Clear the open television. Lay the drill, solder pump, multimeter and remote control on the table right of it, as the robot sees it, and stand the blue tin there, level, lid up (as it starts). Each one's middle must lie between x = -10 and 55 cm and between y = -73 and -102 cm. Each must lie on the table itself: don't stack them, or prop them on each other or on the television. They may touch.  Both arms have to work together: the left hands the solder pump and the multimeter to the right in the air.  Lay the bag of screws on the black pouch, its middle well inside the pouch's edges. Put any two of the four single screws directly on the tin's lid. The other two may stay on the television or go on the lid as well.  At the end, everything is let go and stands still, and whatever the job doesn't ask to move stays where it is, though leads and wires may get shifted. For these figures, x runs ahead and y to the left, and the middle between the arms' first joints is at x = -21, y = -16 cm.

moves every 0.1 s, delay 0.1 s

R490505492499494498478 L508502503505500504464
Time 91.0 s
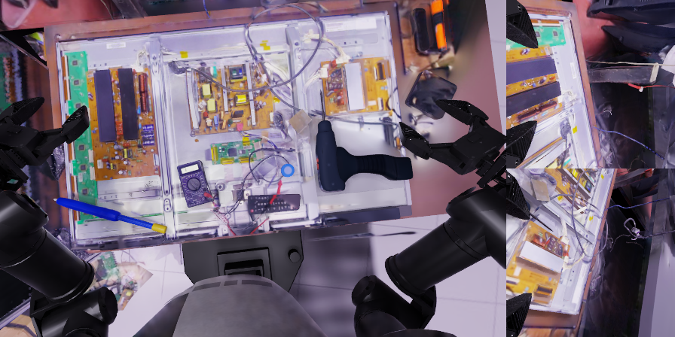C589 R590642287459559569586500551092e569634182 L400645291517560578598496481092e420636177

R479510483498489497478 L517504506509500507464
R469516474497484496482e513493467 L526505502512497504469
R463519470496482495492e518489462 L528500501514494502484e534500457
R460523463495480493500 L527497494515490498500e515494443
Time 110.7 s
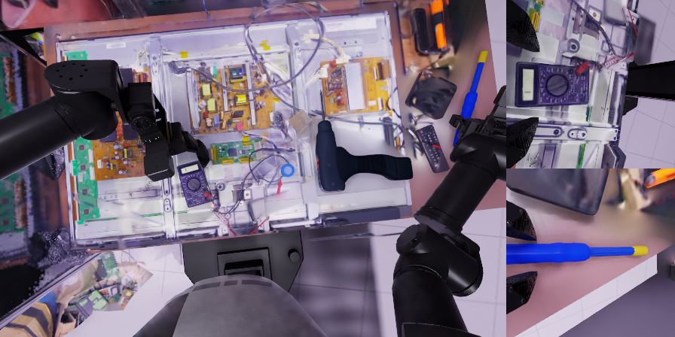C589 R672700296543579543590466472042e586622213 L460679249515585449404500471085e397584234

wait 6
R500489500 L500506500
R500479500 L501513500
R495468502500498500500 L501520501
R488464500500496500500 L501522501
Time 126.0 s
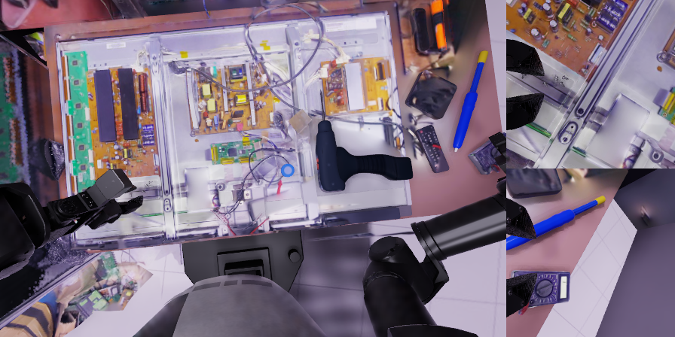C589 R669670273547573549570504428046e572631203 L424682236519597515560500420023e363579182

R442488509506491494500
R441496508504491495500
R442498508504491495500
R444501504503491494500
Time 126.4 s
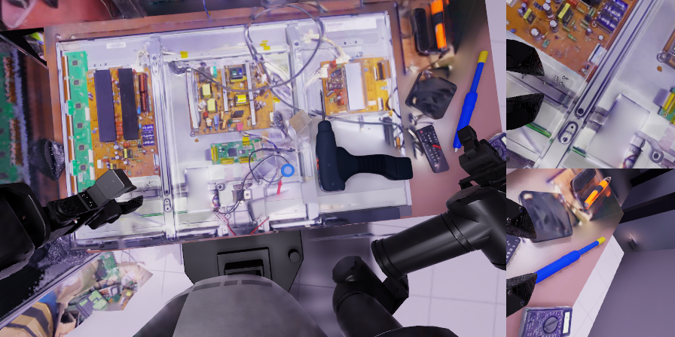C589 R646665279546565561578504438046e558636189 L424682236519597515560500420023e363579182

R440504502502490495500e508490427
R436508502500489496500
R438506504500490495500
R433504507500489496500
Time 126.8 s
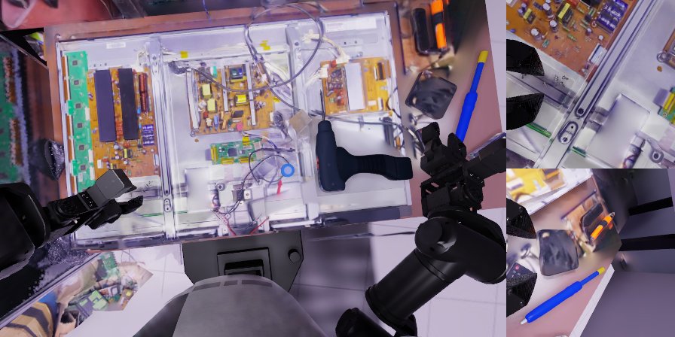C589 R623665281542558569585500448046e560633165 L424682236519597515560500420023e363579182

R431505506500488497500
R432503507500489497500e504491479
R431504506498489497500
R430502508497487498500
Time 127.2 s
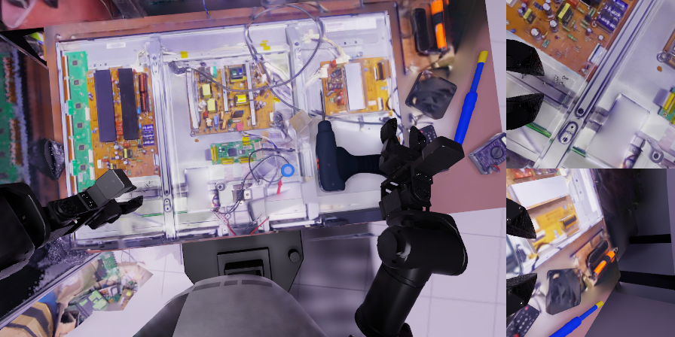C589 R597666285535556575592495461046e560630155 L424682236519597515560500420023e363579182

R431501508497487499500
R432500508497488499500e512501508
R431499508497488500500e513504515
R431500508495487501500
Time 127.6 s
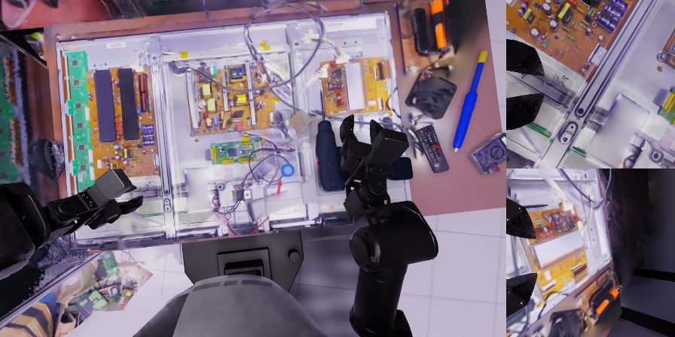C589 R570667288523559577597492477046e562630157 L424682236519597515560500420023e363579182

R431501508494487502500
R433502510495487503500
R434507509494487504500e496510534
R442515507493489504500e498507533
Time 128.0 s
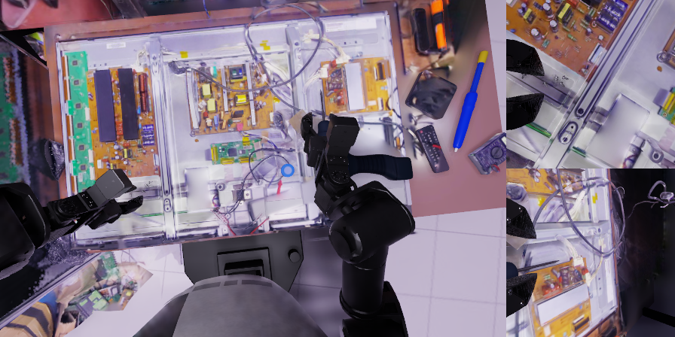C589 R543669290508567574600493496046e561633167 L424682236519597515560500420023e363579182

R451519507493490504500
R461522504494491503500
R467520503495493503500
R482512502497496502500
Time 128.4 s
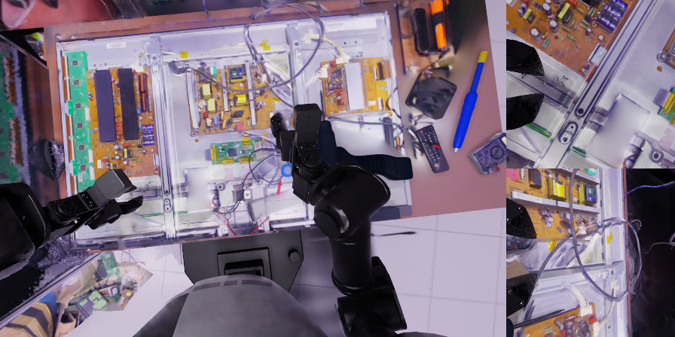C589 R525677292495574568600498510046e560636177 L424682236519597515560500420023e363579182

R493504501e507499505
Re508499502
hold
hold
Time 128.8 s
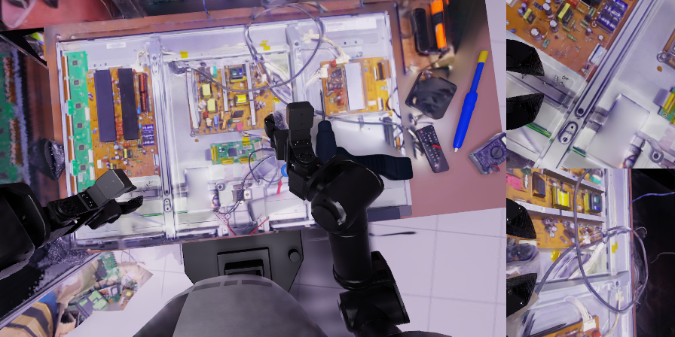C589 R522679292492575566599500512046e561636180 L424682236519597515560500420023e363579182

hold
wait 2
R498501505501500500460
R497502509501500500460
R496505513500500500464
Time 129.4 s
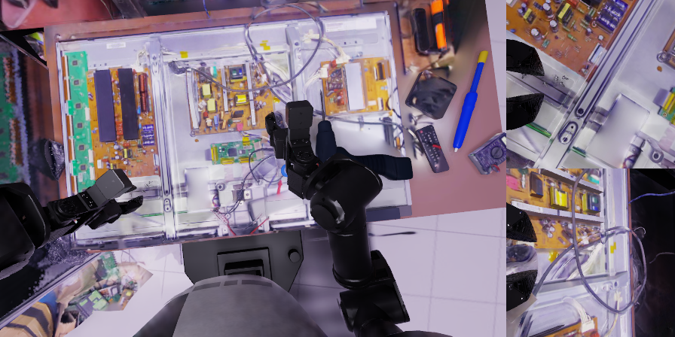C589 R521679293492574567599500512027e561636181 L424682236519597515560500420023e363579182

R496505516500500500483e508499520
R495507515e512498520
R498510513
R497513508
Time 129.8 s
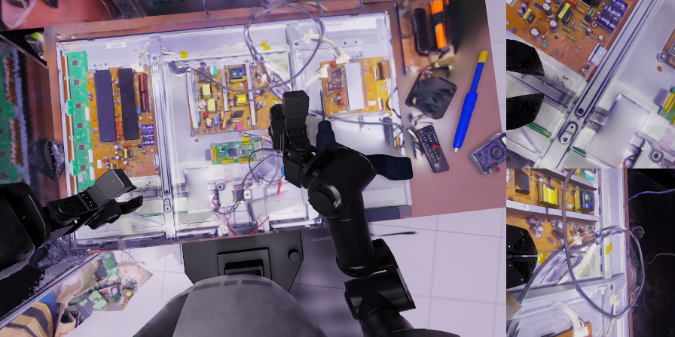C589 R520681299492574567599500512000e564635186 L424682236519597515560500420023e363579182

R498515505
R500513496e512497501
R501510489e516497496
R503508482
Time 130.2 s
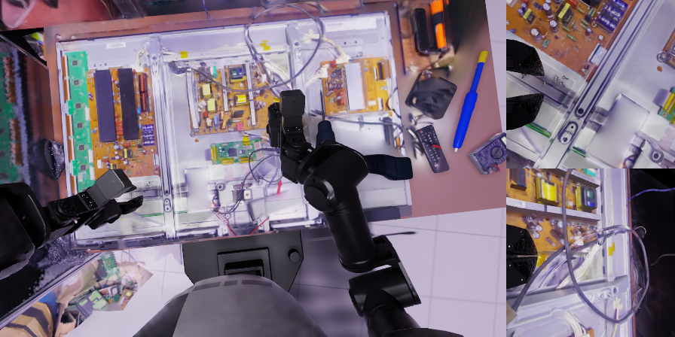C589 R519686300492574567599500512000e566635187 L424682236519597515560500420023e363579182

R503506476
R504506474
R504507474
R504506475
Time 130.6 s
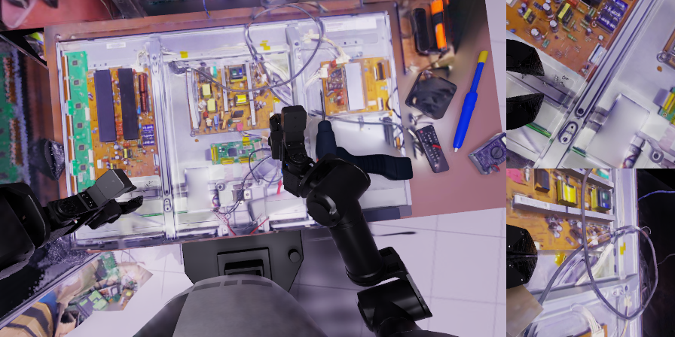C589 R520687292492574567599500512000e571633181 L424682236519597515560500420023e363579182

R504507474e514493482
R503505478e513494485
R502504481
R501497487
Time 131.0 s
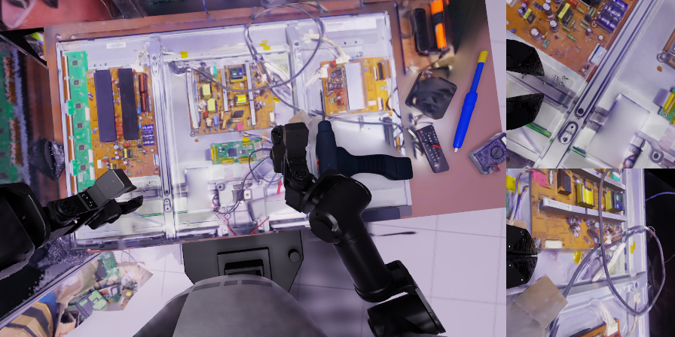C589 R522689284492573567599500512000e575631174 L424682236519597515560500420023e363579182

R502490492
R507488492
R512489489
R514499485
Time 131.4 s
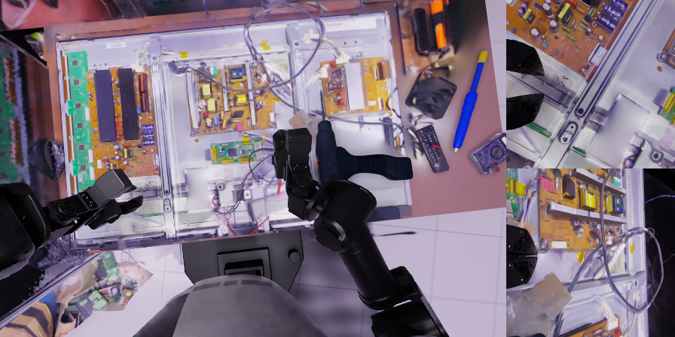C589 R523685280492574567599500512000e577630171 L424682236519597515560500420023e363579182

R514504486
R509508490
R505509494
R497506496
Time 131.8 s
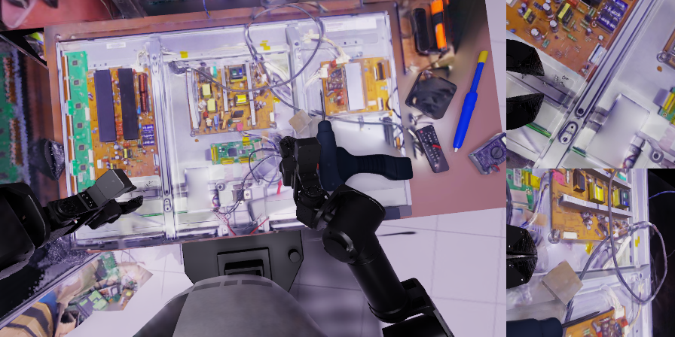C589 R527686276492574567599500512000e580627167 L424682236519597515560500420023e363579182

R492504496
R485503496
R482503495
R482501495
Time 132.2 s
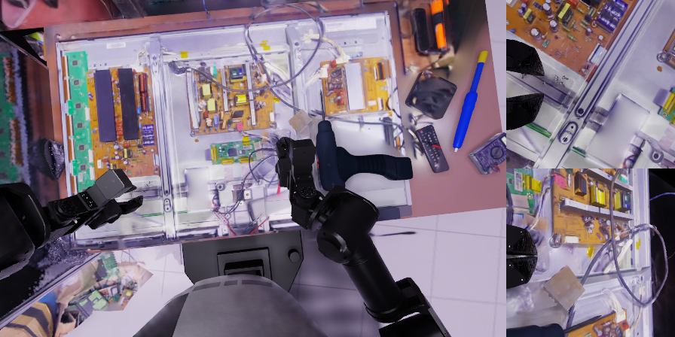C589 R524687276492573567599500511000e579628167 L424682236519597515560500420023e363579182

R484499496
R488496498
R492493500
R494490503500500501540
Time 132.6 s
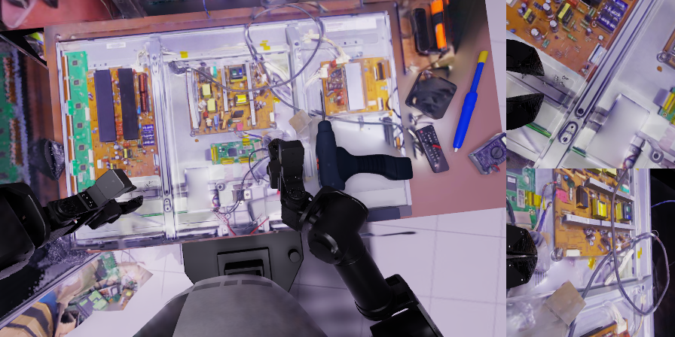C589 R519686275492574567599500512000e575630168 L424682236519597515560500420023e363579182

R494489505500500501540
R495489506500501500540
R495489506500501500540
R496492504501500501537e501501507
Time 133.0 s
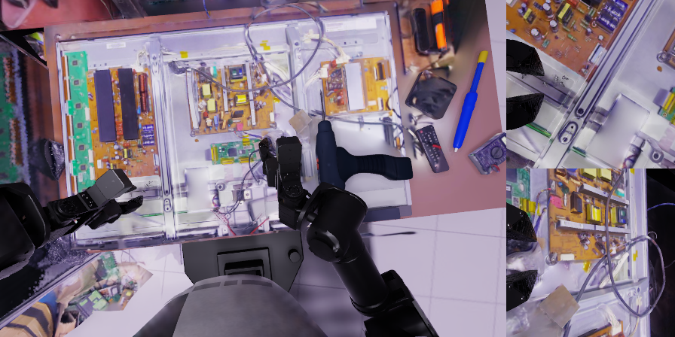C589 R517683276492575566599500512042e573631169 L424682236519597515560500420023e363579182

R498496503501500500526e505499505
R500500500500500499513
hold
hold
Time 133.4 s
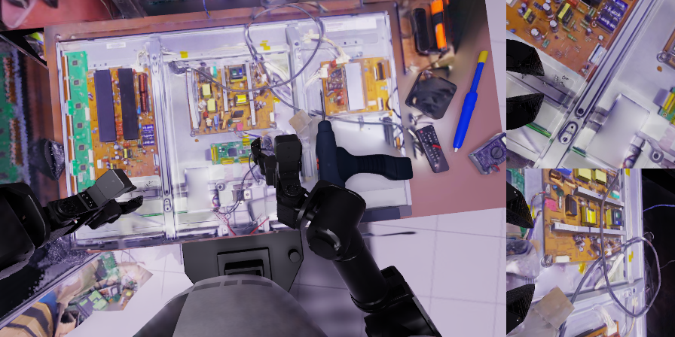C589 R516681277493574567599500511073e574631171 L424682236519597515560500420023e363579182

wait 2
R500505500500496500500 L500504500
R501509501500492500500 L500509500
R503515502500491500500 L500514499
R503517502500492500500 L501516498
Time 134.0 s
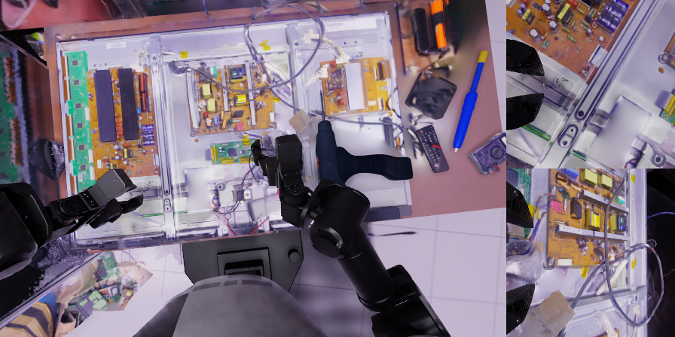C589 R516684277487574566598501519074e577630172 L424684237518597515560501420023e363580182

R502518500500496499500 L501516498
R501517501 L502515497
R499514499 L502511498
R500510500 L501507498
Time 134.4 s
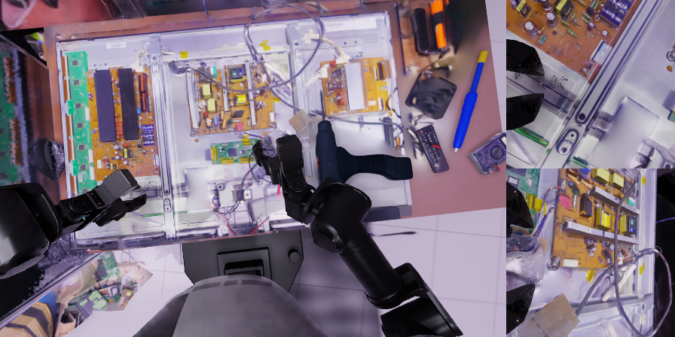C589 R517691277484574565597500523074e581629174 L424690236519597515560501420023e364582182

R500505500 L501503500
R500502499 L501502499
R501502499500499500460 L501501499500500500477
R501502499500499500460 L501501499500500500477
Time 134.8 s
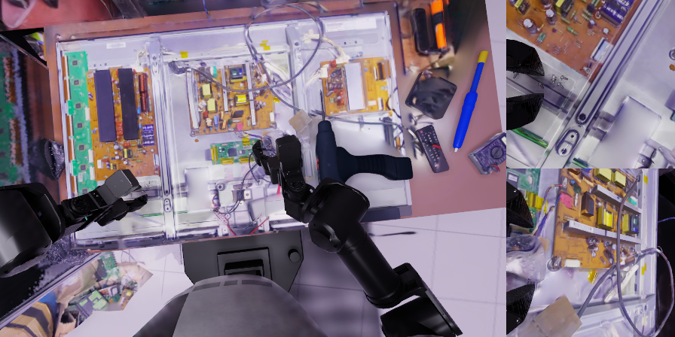C589 R516692278484574565597501523071e581629174 L424691236519597515560501420019e364583182

R502503498499500499460 L501501499500500499485
R502504497499500499460 L501501499500500499493
R502503497499500499460 L499501499499500500493
R502503497499500499460 L500501499499500500493
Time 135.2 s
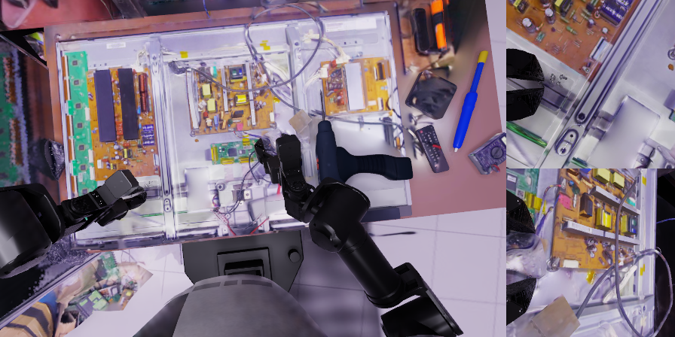C589 R516691278484574566597501524059e581629174 L424691236519597515560501420008e364583182

R501497499 L500495499
R501491501 L500489500
R499482509 L500482502
R498475517 L499479504
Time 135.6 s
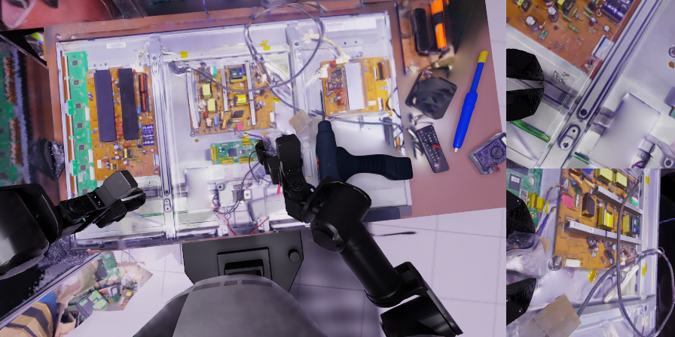C589 R517690277484575564597500524059e580629175 L424688235519597514560499420008e363582182

R497473524 L499480504
R497474527e482509519 L500482504
R497477526e483508518 L500489503
R497480523 L500495503
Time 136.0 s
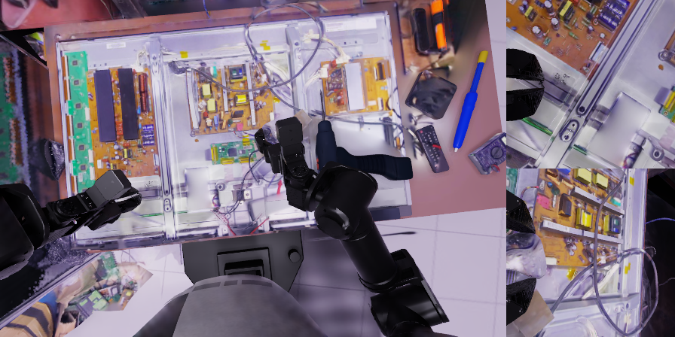C589 R516681285484575564597500524059e576632181 L424682235519597514560499420008e362579181

R499489513 L500499502
R500495506 L500499502
L500499502
L500499502
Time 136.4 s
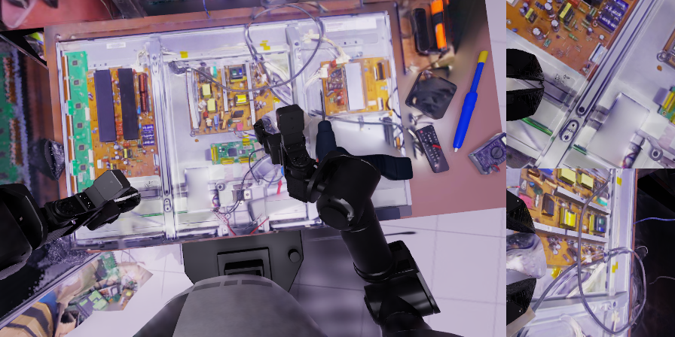C589 R515678289484575565597500524059e574633185 L424681236519597514560500420008e362578181

L500499502
L500499502
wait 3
R510491503
R520483505500501500490
R535477512502503500490
R543478513501504500490
R554483513501505499490
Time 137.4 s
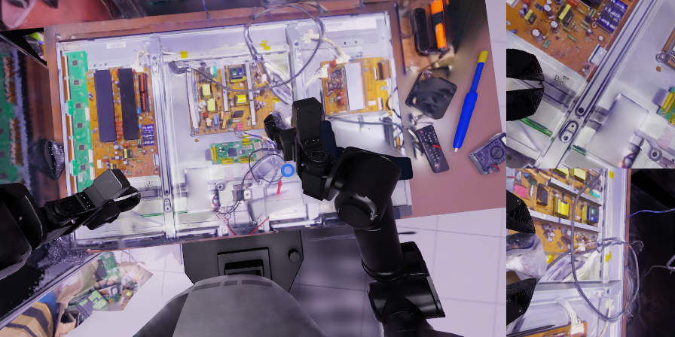C589 R524671292485575565597501522059e577632186 L424681236519597514560500420008e362578181

R559485515501505499490e530486501
R563492515500505499490e534483499
R565497516500506499490
R566501514500506499490
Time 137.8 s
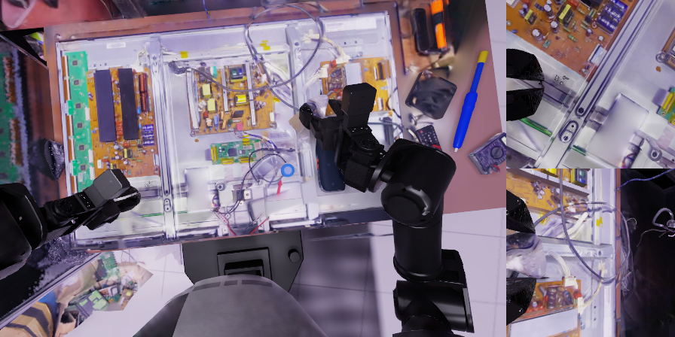C589 R546666298489574566599501516059e587627186 L424681236519597514560500420008e362578181

R565501513500506500490
R567501514500507499490
R567501514500507499490
R566501514500507499490 L512492503500506500493
